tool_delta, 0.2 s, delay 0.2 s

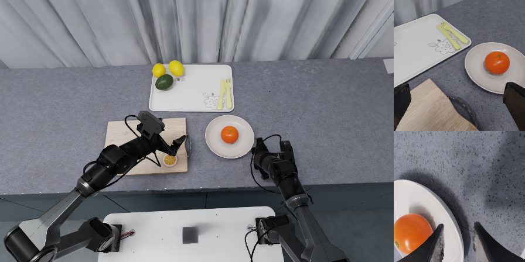R 207 834 346, -10 84 53, 18 54 -82, 28. L -95 688 375, 56 47 69, 78 0 -63, 97. Camera 896, -1 88 47, 100 1 0

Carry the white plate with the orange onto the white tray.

R458499499500490486499 L442460434514520495501
